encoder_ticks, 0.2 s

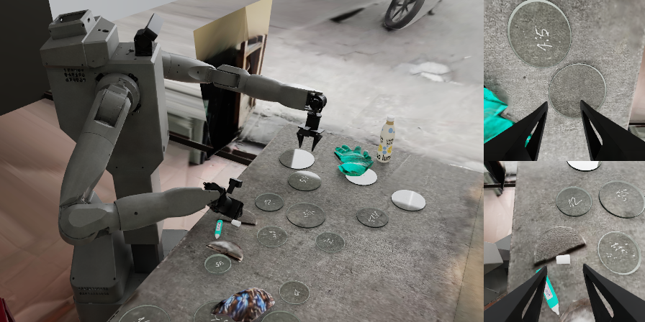R joints 25 -63 -6 122 -25 -39 43, 421 -300 80, 33 52 -79, 85 -53 0, 56. L joints 65 25 -65 -53 -11 -2 91, 730 139 84, -18 -21 -96, -89 45 7, 54. Torso joints -380. Base. Camera 473 -1756 1304, -1 83 -56, 100 1 0
2327,1331,1978,3438,1759,1605,2536,56,2792,2333,1307,1442,1920,2021,3089,54,-380,0,0,2048

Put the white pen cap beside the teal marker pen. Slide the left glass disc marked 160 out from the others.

2327,1331,1982,3437,1759,1606,2533,57,2792,2332,1307,1445,1920,2018,3087,55,-380,0,0,2048
